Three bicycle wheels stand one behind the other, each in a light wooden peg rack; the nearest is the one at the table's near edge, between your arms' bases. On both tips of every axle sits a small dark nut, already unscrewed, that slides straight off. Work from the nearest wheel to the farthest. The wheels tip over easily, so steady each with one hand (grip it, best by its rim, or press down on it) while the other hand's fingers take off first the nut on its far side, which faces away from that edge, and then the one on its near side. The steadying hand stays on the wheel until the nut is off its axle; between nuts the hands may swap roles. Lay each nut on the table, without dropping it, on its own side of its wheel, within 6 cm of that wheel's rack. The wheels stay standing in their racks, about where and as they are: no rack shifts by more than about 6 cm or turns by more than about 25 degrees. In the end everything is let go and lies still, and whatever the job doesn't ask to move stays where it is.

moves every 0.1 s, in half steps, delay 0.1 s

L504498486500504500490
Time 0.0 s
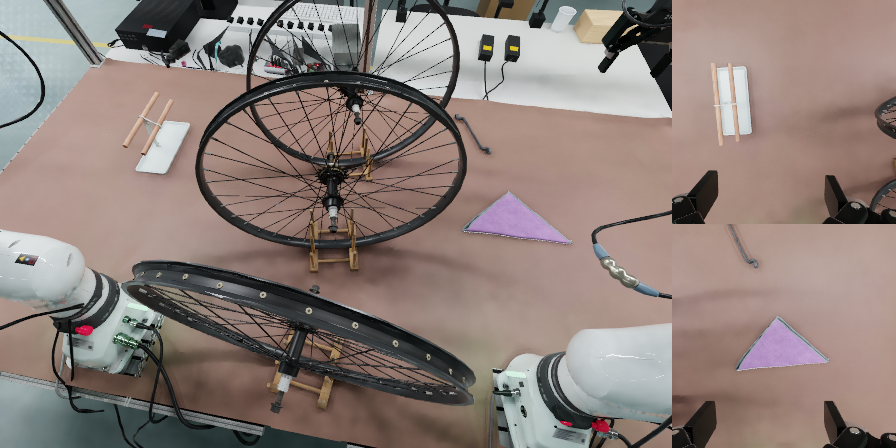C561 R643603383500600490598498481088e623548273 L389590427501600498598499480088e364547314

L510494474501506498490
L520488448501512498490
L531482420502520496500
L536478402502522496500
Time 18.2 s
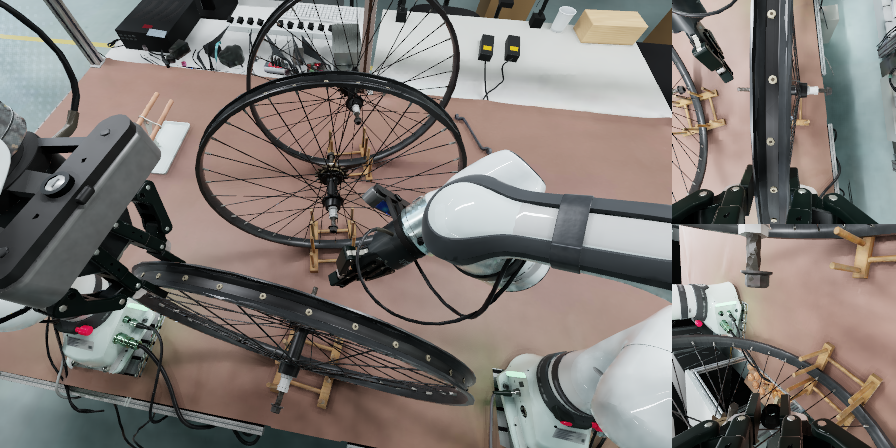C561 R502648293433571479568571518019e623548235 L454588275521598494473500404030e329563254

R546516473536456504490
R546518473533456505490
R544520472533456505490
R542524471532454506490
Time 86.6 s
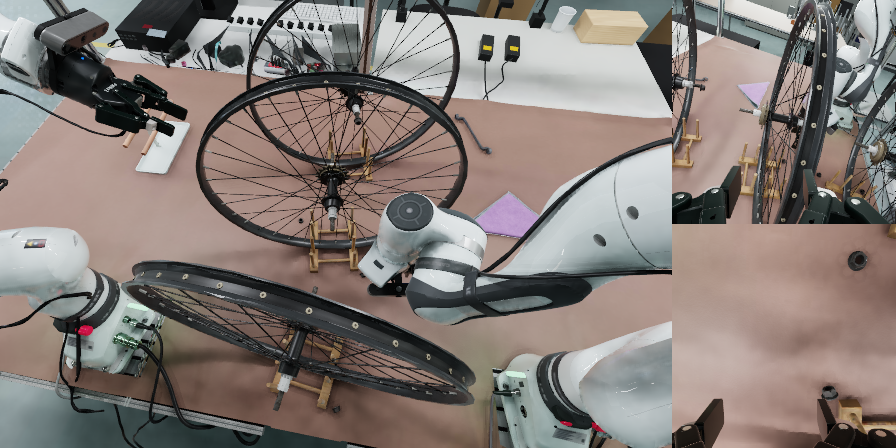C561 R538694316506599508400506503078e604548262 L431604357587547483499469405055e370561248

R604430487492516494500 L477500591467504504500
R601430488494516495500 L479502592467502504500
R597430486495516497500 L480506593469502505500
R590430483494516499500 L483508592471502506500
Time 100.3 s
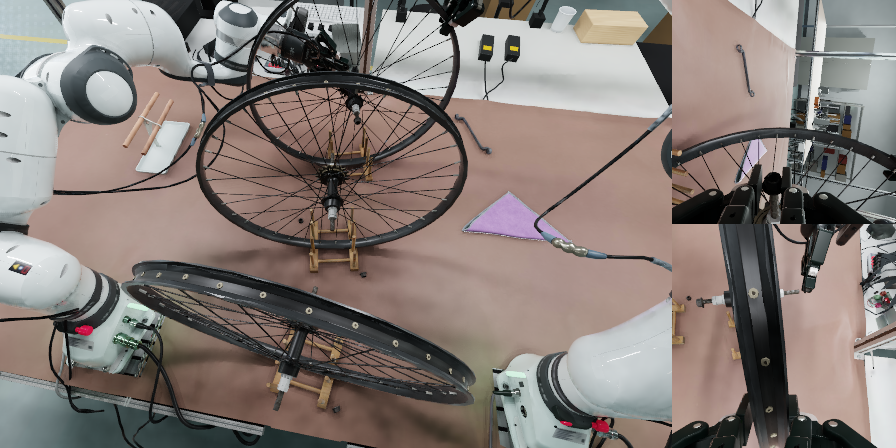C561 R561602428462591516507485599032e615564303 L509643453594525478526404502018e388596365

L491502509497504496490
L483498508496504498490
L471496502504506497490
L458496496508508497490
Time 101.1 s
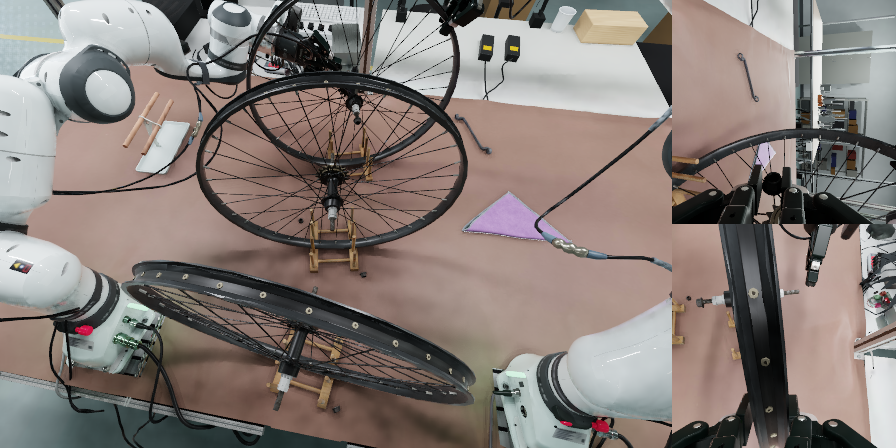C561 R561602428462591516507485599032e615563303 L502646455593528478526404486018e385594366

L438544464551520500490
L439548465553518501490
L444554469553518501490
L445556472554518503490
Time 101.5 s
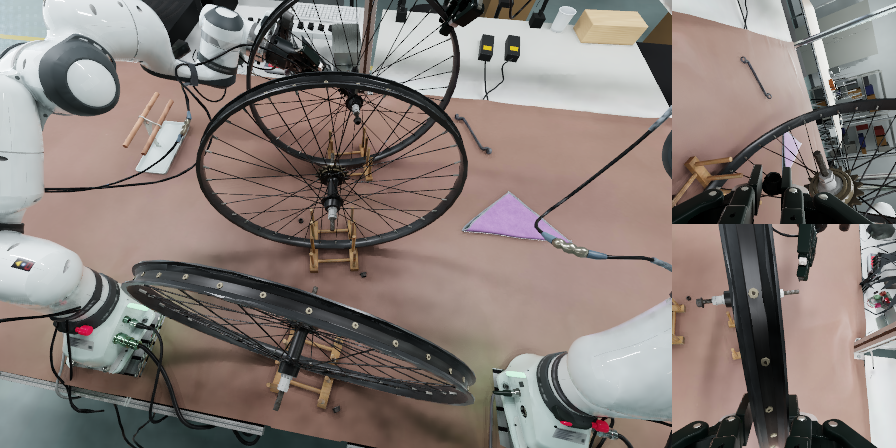C561 R561602428462591516507485599032e615563303 L495652451591534478523412458018e382589364

L448560475552520502490
L450562479553520501490
L455568483553522501490
L457572484551522500490
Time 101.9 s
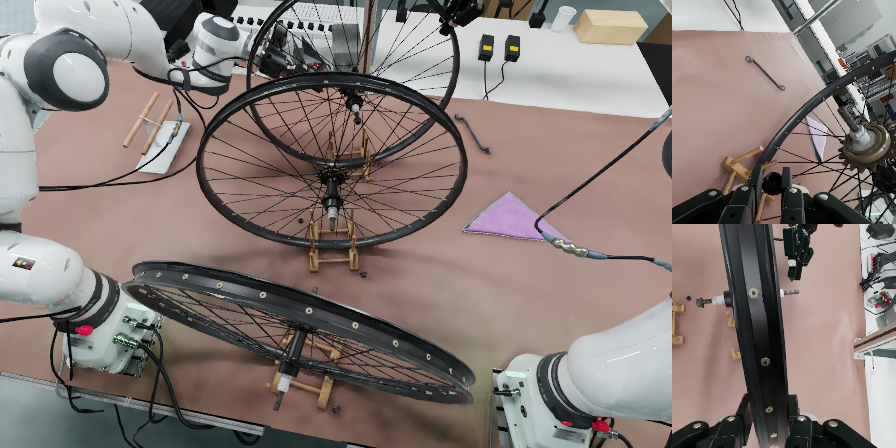C561 R561602428462591516507485599032e615563303 L489662449589541480518427434018e380586363

L462578486551524500490
L466580488549526499490
L472584489549528499490
L476590491548530496490
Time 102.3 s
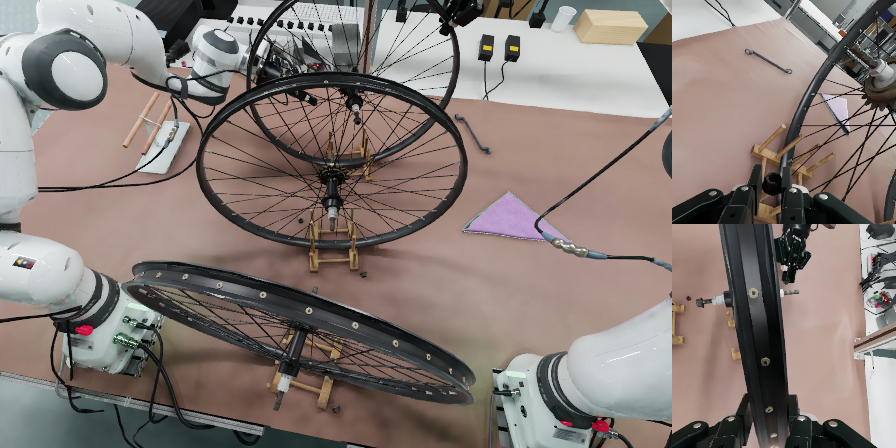C561 R561602428462591516507485599032e615563303 L484673447586548480509448415018e380587364

L484596492547530494490
L488602492545530493490
L496604494545530493490
L505604494544530492490
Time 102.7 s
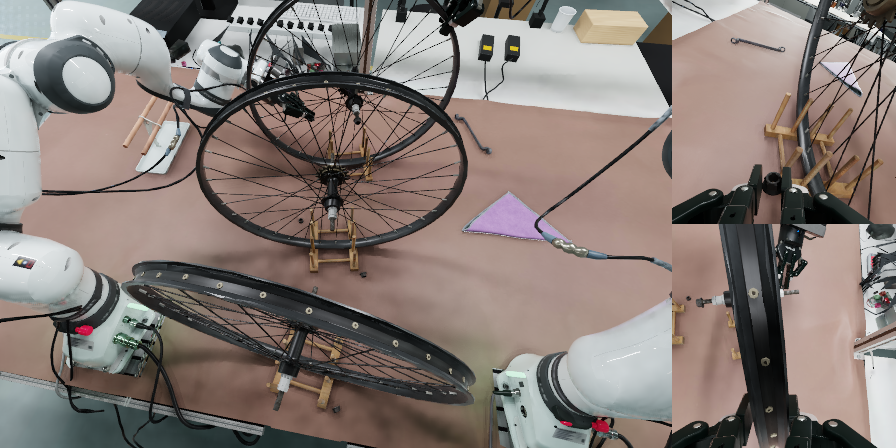C561 R561602428462591516507485599032e615563303 L482687445583552479494471405018e380591366

L518596495540526490490e502566529
L527582499536522490490e505568527
L531566506528518491490
L529550509520512490490
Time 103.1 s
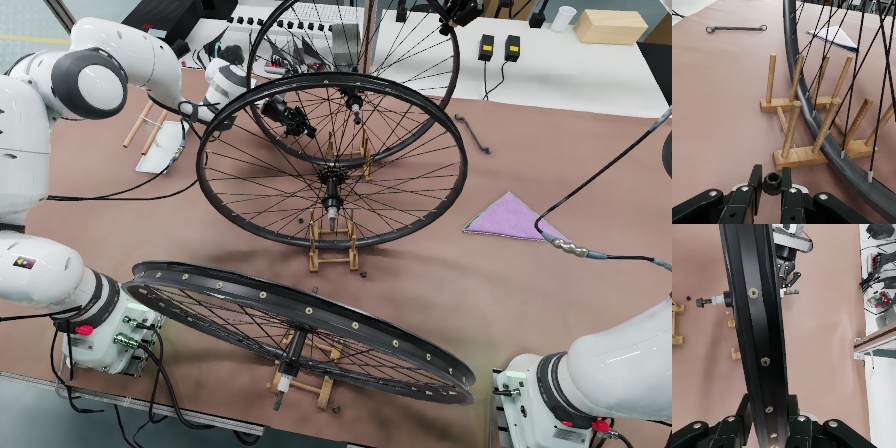C561 R561602428462591516507485599032e615563303 L484701441581555479481489402018e381597368

L523540513513508491490
L520534514510506494490
L521530512507504494490
L521528512507504494490
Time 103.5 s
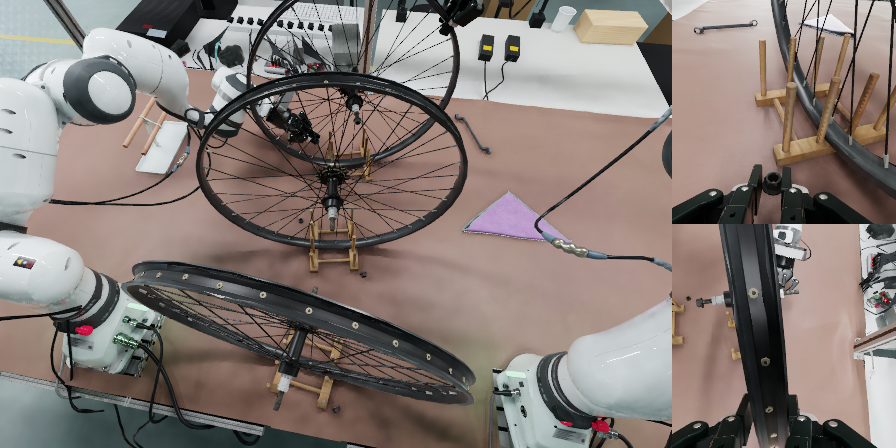C561 R561602428462591516507485599032e615563303 L485706441581555479477495403018e382601370

L522526510505504494490
L520526509505504494490
L520528509504502495490
L517526510504502495490
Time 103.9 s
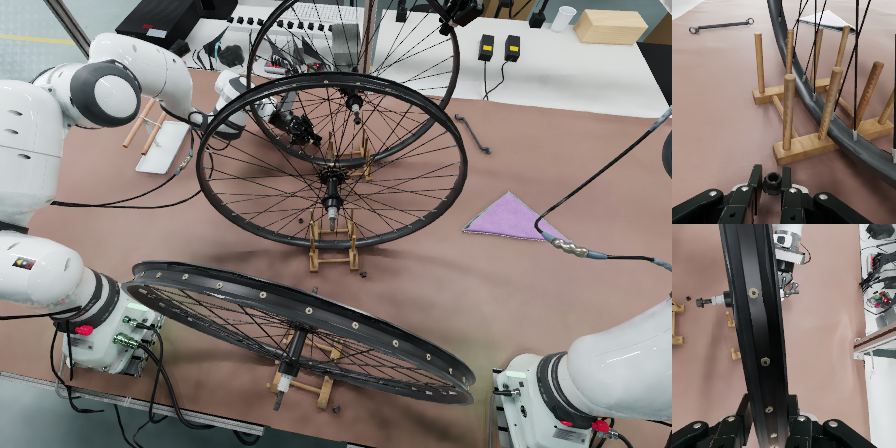C561 R561602428462591516507485599032e615563303 L487708441581555479476498403018e383603370

L515520510
L513514510
L510510511
L510508511
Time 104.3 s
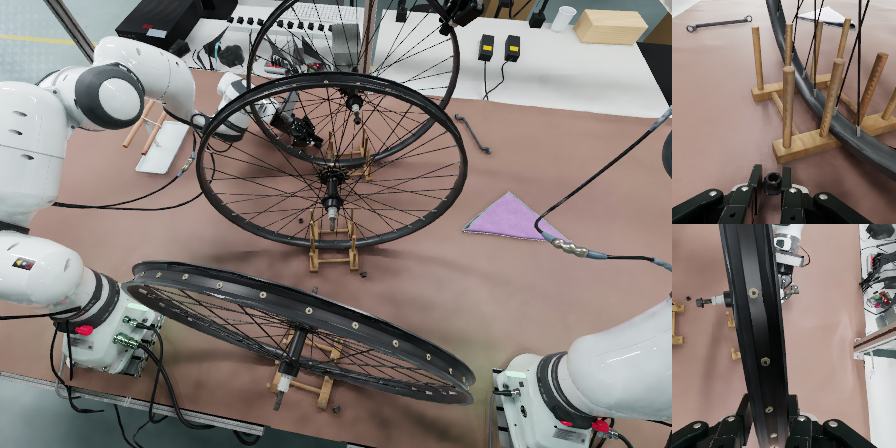C561 R561602428462591516507485599032e615563303 L488710441581555479475499403018e384605370

L510508511
L509508509
L506508505
L505506503
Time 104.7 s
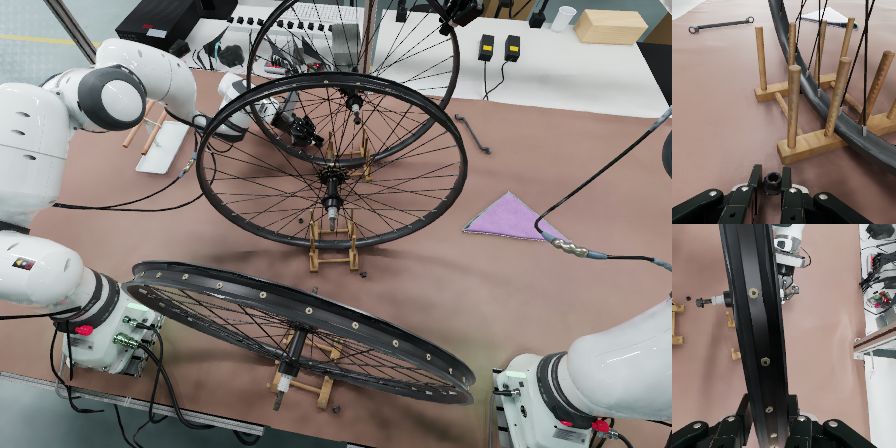C561 R561602428462591516507485599032e615563303 L488710442581554479475500403018e384606371

L504502502
hold
hold
hold
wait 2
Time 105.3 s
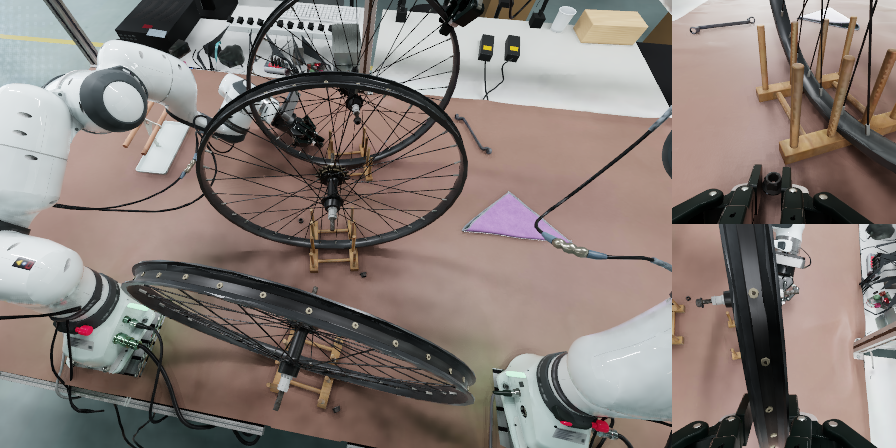C561 R561602428462591516507485599032e615563303 L489711443581554479475500403018e384607371

hold
hold
hold
hold
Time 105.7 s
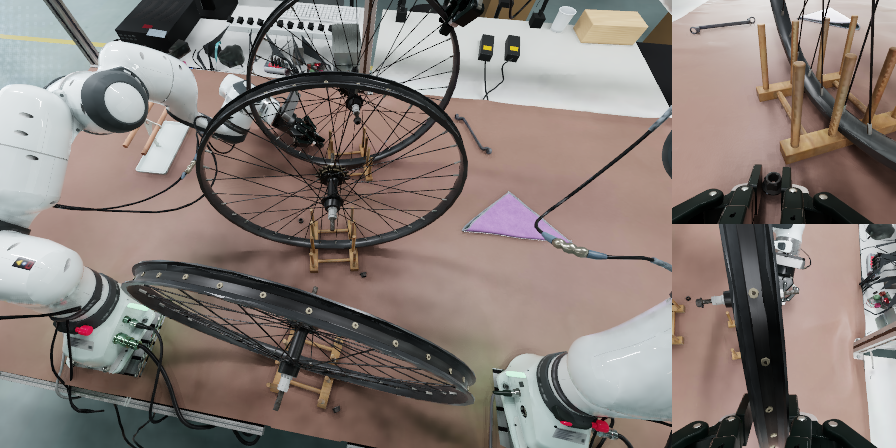C561 R561602428462591516507485599032e615563303 L489711443582554479475500403018e384608371

L499498497
hold
hold
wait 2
R500500500500498500540 L498500499500500500526
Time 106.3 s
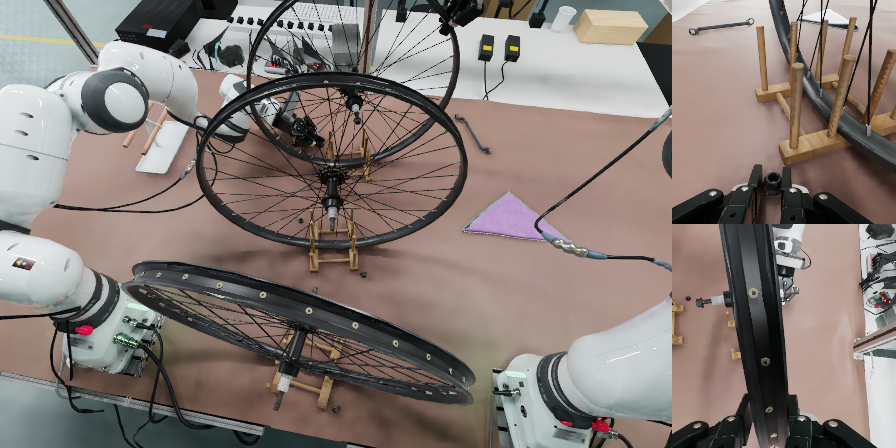C561 R561602428462591516507485599032e615564303 L489711442582554479475500403018e384608371

R500500500500498500540 L498500499500500500526
R500500500500498500540 L498500499500500500526
R500504496498500499537 L498500499500500500517
R498506490496500498523
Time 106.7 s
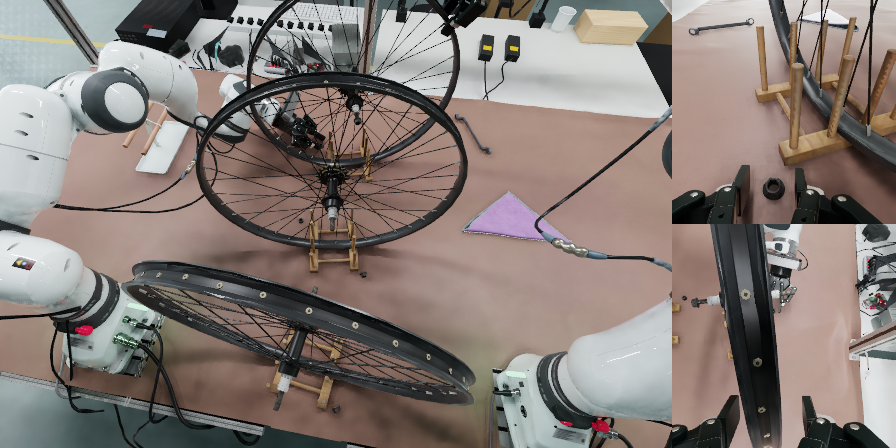C561 R561602429462591518506483598068e615564303 L489711442582554479475500403044e384608371

R498506490496500498510
R498506490
R500506491
R500506491
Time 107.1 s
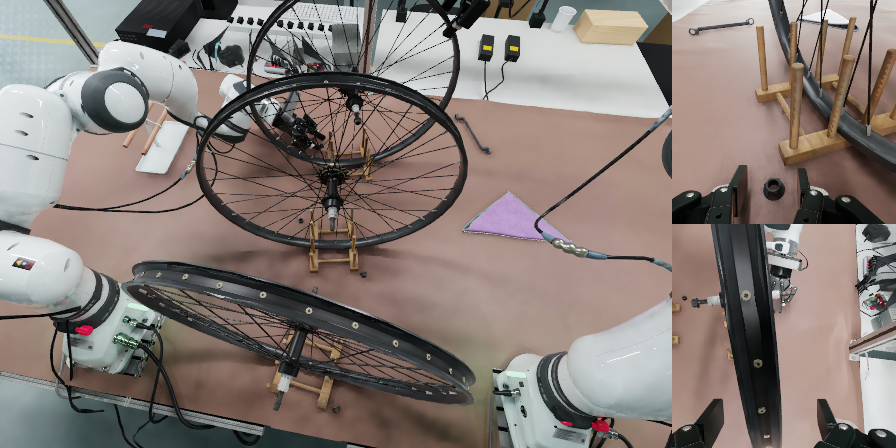C561 R561602429462591518506483598078e615564303 L489711442582554479475500403044e383608371

R500504491
R500504491
R500504491
R502504492
R508488488 L488490503
R516472485 L478482505
R524450478500490500500 L458466509
R532434471504480502500 L441448512499498502500
R532430460505468503500 L429434510499498502534
R531432448507462503500 L420426506500496504534
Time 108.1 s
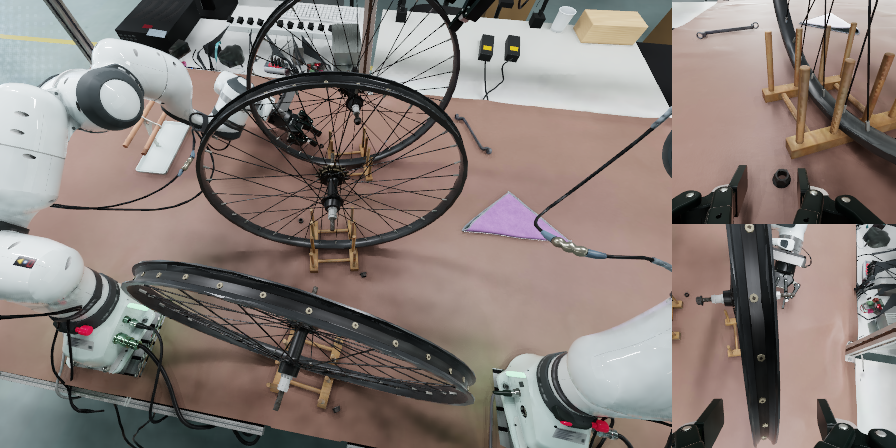C561 R564596429462591518499480598078e616563303 L483706446583552480476501403045e380605371

R521444446506464505500 L427434496499498506534
R512454437506464505476 L426434492499498506521
R506462427505462503476 L426434489498498508508
R502472426504464500477 L432442490499496506500
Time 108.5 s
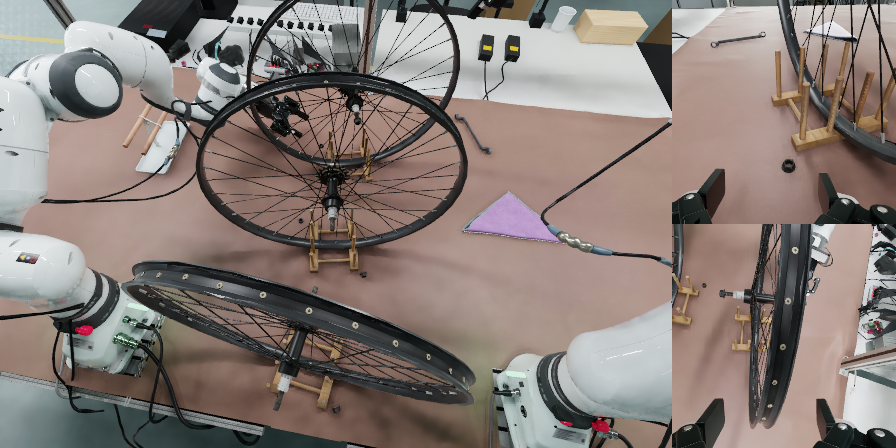C561 R567588424458589517482473595060e618561300 L474697449583552482478501403079e375597370

R497482419504462497494 L429438491499496506500
R490488413504460495500 L427434490497494505500
R489494415504464495500 L432438490497496505500
R481500414503464493500 L430432489497494505500
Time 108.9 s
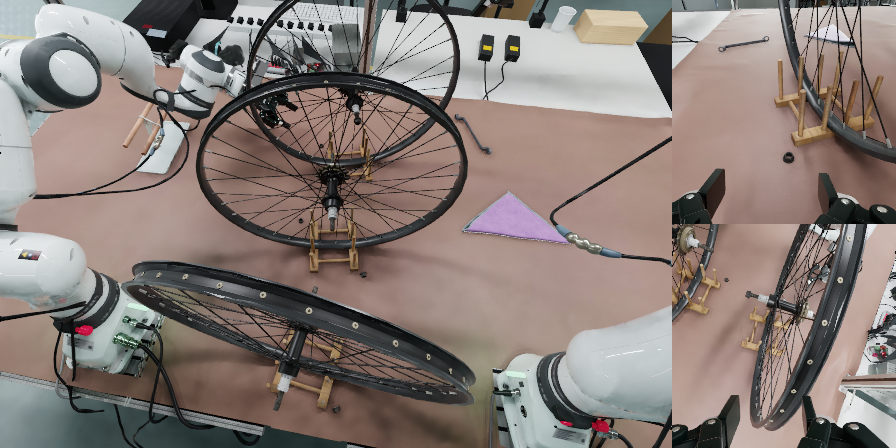C561 R566586417457589514464469588054e618558296 L464688451583553483479502402079e370589367

R476504411503462488500 L430428489497494505500
R473506416503466488500 L436434485496494505500
R467514420504466486500 L435430483496492505500
R463520425506466483500 L434426480496492505500
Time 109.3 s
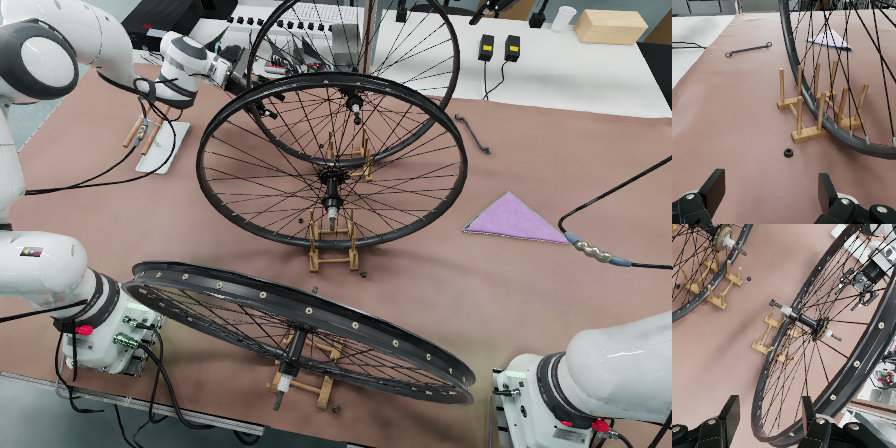C561 R562586409459591510447468579054e617555290 L455679452583553485480503402079e366582363

R464522432504470482500 L439432480496492503500
R462528440505470480500 L440426474495490502500
R459530447508470479500 L439422471495490502500
R464530454509474480500 L446426470493490501500
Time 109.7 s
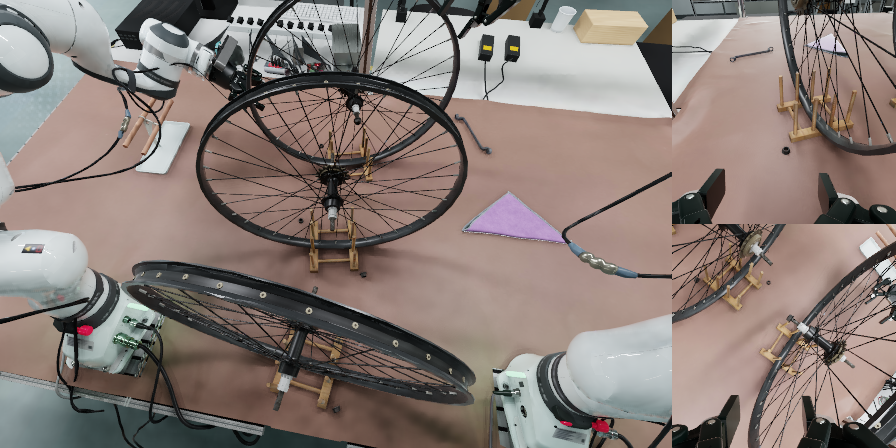C561 R554589402464593506433469568054e614554287 L447670451583554486482503402079e362575358

R461534461509474480500 L446420464494488499500
R461536466511474481500 L449418458495488497500
R465534470510476483500 L455424459495488497500
R463538476510476483500 L459418452495488497500
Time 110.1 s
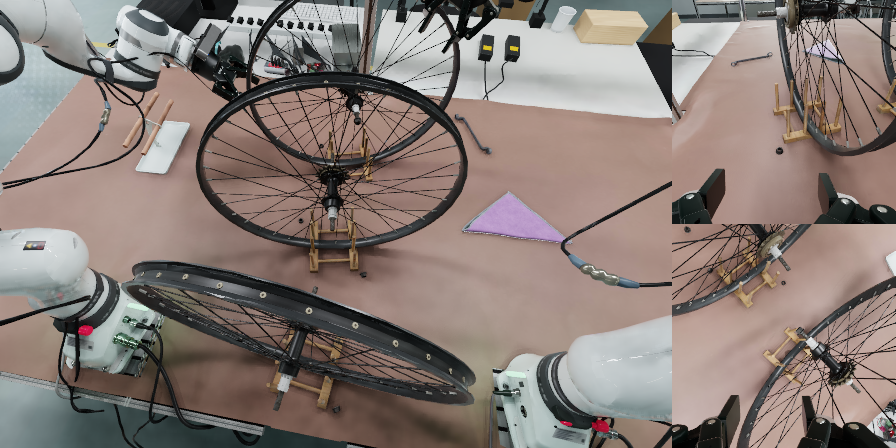C561 R546594398469595506423471557054e612553286 L439660447583554487483502401079e360568352

R462542478510474485500 L460414448495486496500
R467538482509476486500 L467420449494486495500
R464544487509476486500 L472418442494486495500
R461548495508474488500 L475416437494484495500
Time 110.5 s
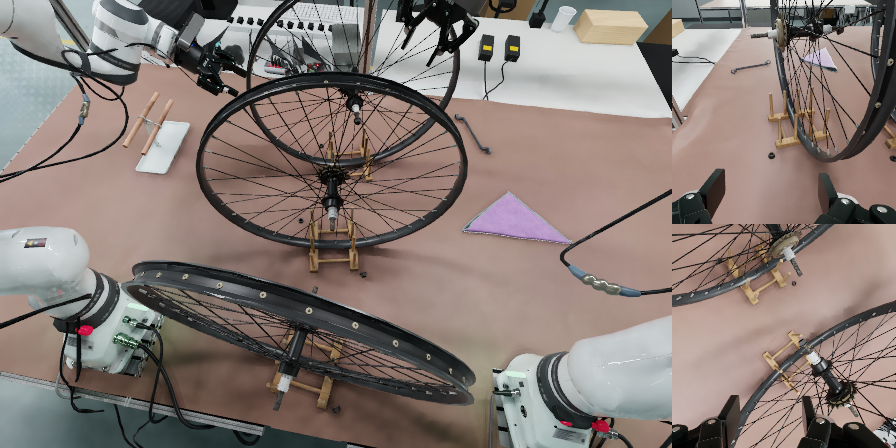C561 R539600395474596506415474546054e610553286 L434650441584552488485501401079e358560343

R462546500507476490500 L480422440494486495500
R458552504506474492500 L484420435496484494500
R458556509507474494500 L491418431494484493500
R463552509505476494500 L495424436494484493500
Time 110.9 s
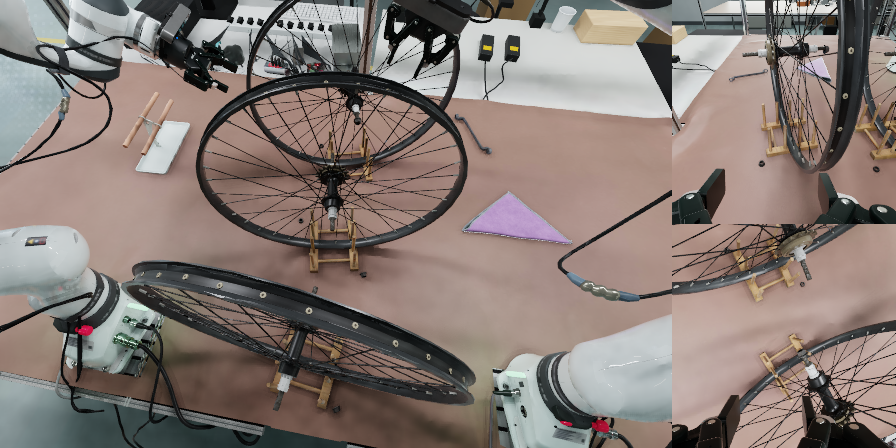C561 R533607395476597507409475534054e608554287 L432640433586551489487501401079e359554333

R460560510504472495500 L503426433494484493500
R455568512504468497500 L508428431494482493500
R449576514504464500500 L514428429495482491500
R449584514504462502500 L524436432497480492500
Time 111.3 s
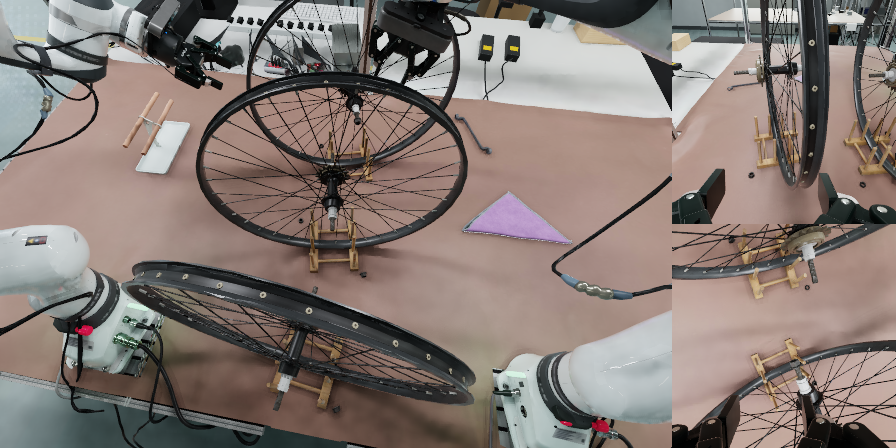C561 R526616396476597505405475519054e607557292 L433632424587549491490499400079e361549321

R452586513501462503500 L535442435497480492500
R455586510499460506500 L552462447497480492500
R461582508497460507500e507540559 L559480459496480494500
R471560506497470505500e510534549 L548492478498480495500
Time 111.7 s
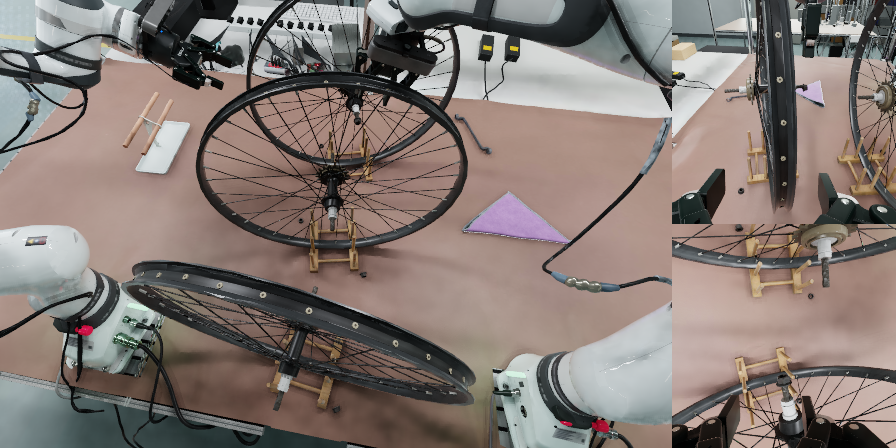C561 R520630397473596500404473500054e606561298 L439626416589545494494499400079e364546311

R476550504497480505500 L542502491497484496500
R482536505498488504500 L535504501497486496500
R487530505500492504500 L532502506499486497500
R488526503499492502500 L531502510499488497500
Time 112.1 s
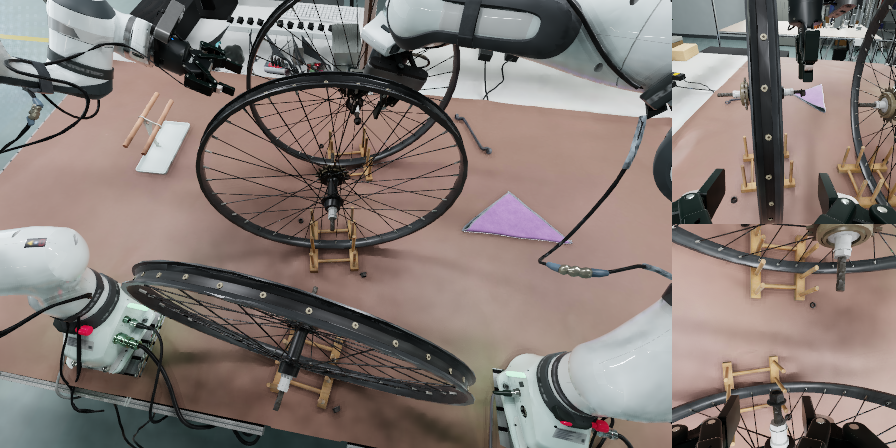C561 R516638398471596496405470493054e606564303 L444628413589545496496498400079e365546308

R491524500499494502500 L530502512499488497500
R494522499 L525502512499488497500
R494520499500496500500 L524502514499488497500
R496514500e516510517 L520500514497488496500
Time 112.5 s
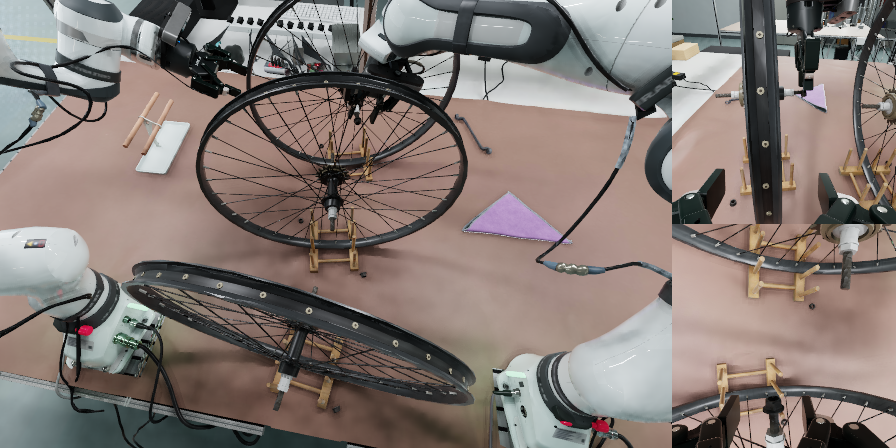C561 R515642398470595495405469491054e606566304 L447629413589546496497498400079e366546308

R496514500e518512518 L519500516497488496500
R494512499 L519500516497490496500
R496514500 L519500516497490496500
R497510501 L519498516500490496500
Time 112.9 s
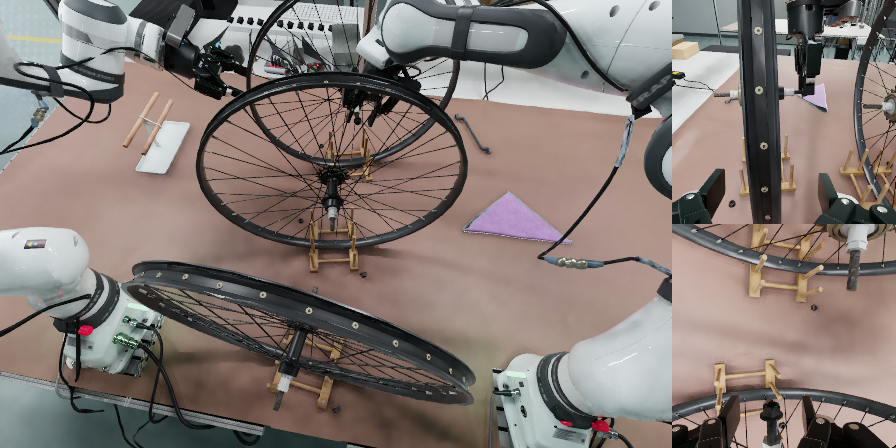C561 R514644398470595495405470488054e607567306 L449630412589546496497498400079e366546309

R500504500 L516496517500488496500
L514494518500488496500
L512494517500490496500
L510494516499490497500
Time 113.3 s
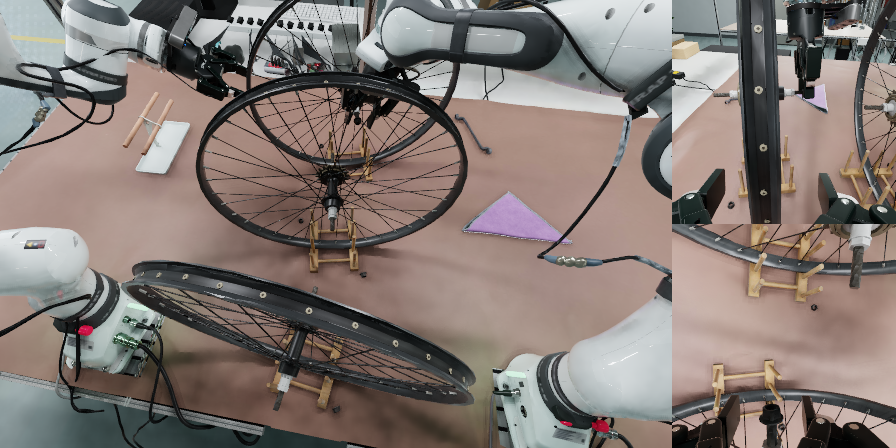C561 R514645398470595495406469488054e607568307 L449630413589545496497498400079e366546309

L510494516499490497500
L510494516499490497500
L510494516499490497500
L510494516499490497500
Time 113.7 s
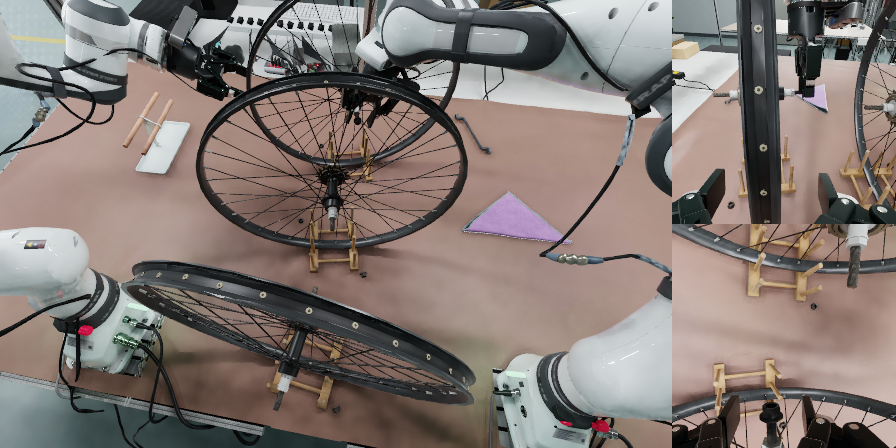C561 R514644398470595495405470489054e607568307 L450630413589545497498498400079e366546309

L507494512499492497500
L506496507499494497500
L500498504
L498498504
